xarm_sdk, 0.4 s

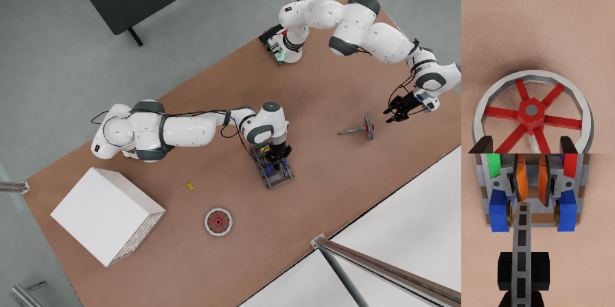R 519 29 232, 52 -10 -85, 20 98 1, 13. L 632 647 169, 4 -44 -90, 76 -56 32, 52. Camera 547 -258 1466, -16 9 -98, 56 83 -1
right.set_servo_cartesian([519.3, 29.3, 232.1, 179.3, 31.9, 168.4])
right.set_gripper_position(126)
left.set_servo_cartesian([632.0, 646.7, 168.5, 160.6, 18.3, 47.2])
left.set_gripper_position(496)

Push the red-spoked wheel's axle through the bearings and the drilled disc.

right.set_servo_cartesian([517.8, 34.8, 243.8, 179.3, 30.3, 168.9])
right.set_gripper_position(1)
left.set_servo_cartesian([632.0, 646.7, 168.5, 160.7, 18.2, 47.2])
left.set_gripper_position(498)
